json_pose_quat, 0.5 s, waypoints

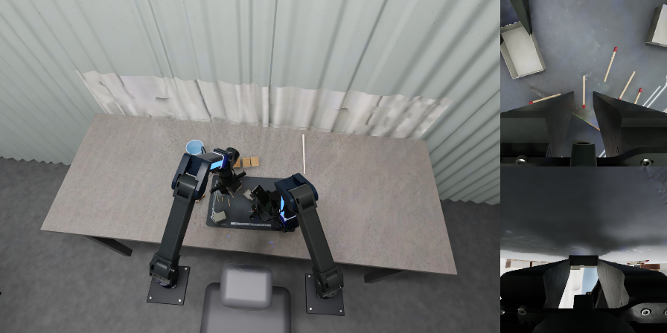R 364 -3 16, 54 65 -54, -77 64 0, 31. L 383 99 23, -15 -11 -98, -57 82 -1, 21. Camera -100 -21 1161, 48 3 -88, 6 -100 0
{"right": {"position": [0.364, -0.003, 0.016], "rotation": [0.437, -0.371, 0.794, 0.202], "gripper": 0.031}, "left": {"position": [0.383, 0.099, 0.023], "rotation": [0.091, 0.294, -0.951, 0.031], "gripper": 0.021}}

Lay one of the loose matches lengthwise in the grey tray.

{"right": {"gripper": 0.021}, "left": {"position": [0.383, 0.099, 0.019], "gripper": 0.011}}
